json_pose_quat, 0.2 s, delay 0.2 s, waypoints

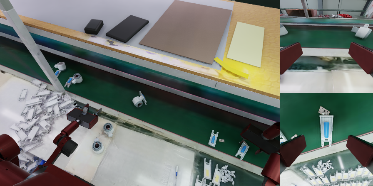R 602 -494 72, 1 0 -100, -34 -94 0, 80. L 463 426 79, 93 1 -37, 2 -100 2, 92. Camera 84 -66 952, 56 25 -79, 40 -91 0
{"right": {"position": [0.602, -0.494, 0.072], "rotation": [0.002, 0.985, -0.174, 0.003], "gripper": 0.080}, "left": {"position": [0.463, 0.426, 0.079], "rotation": [0.003, 0.828, 0.015, 0.560], "gripper": 0.092}}

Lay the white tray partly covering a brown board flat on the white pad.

{"right": {"position": [0.602, -0.496, 0.073], "rotation": [0.005, 0.985, -0.174, 0.001]}, "left": {"position": [0.464, 0.425, 0.079], "rotation": [0.003, 0.829, 0.015, 0.560]}}
